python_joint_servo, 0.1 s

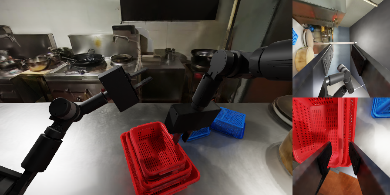R joints 43 105 95 62 17 61 -14, 498 -110 189, 12 19 -97, 38 -92 -13, 31. L joints 21 82 119 68 68 36 -40, 640 14 382, 38 -86 35, -5 36 93, 35. Torso joints 494. Base. Camera 134 -3 580, 86 3 -51, 3 -100 -1
right.servo_j([0.757, 1.826, 1.663, 1.083, 0.295, 1.071, -0.246])
right.gripper.move(0.031)
left.servo_j([0.375, 1.431, 2.073, 1.180, 1.181, 0.631, -0.696])
left.gripper.move(0.035)
torso.move(0.494)
base.move(0.000, 0.000, 0.000)

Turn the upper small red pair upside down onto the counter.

right.servo_j([0.700, 1.826, 1.701, 1.097, 0.252, 0.996, -0.224])
right.gripper.move(0.030)
left.gripper.move(0.034)
